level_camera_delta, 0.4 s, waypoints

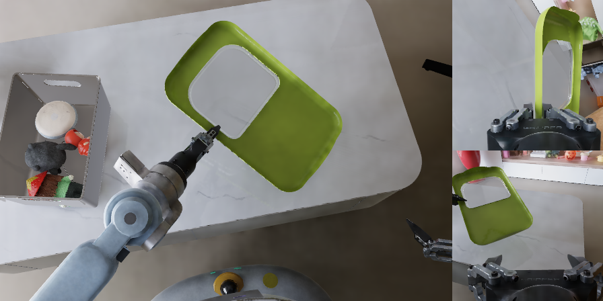R 366 774 148, -37 59 72, 89 1 45, 104. L -23 877 333, 44 53 72, 51 -81 29, 14. Camera 1016, 0 95 31, 100 0 0

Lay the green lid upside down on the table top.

R501500500 L481584496481476478486
